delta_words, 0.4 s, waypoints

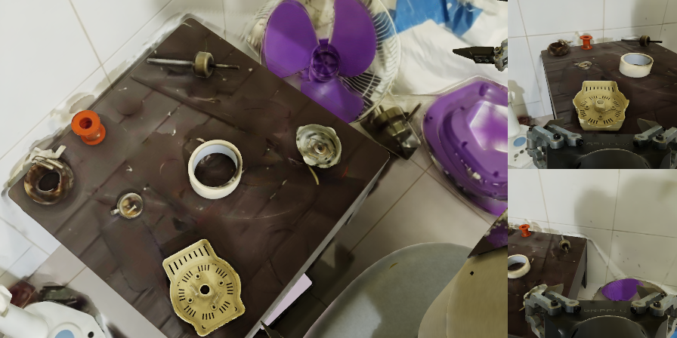R 301 700 497, -71 58 40, 49 -1 87, 103. L -36 886 84, -43 50 75, 87 0 50, 103. Camera 951, 0 93 37, 100 0 0

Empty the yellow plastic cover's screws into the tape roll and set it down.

L down 3 away 4 tipaway 0
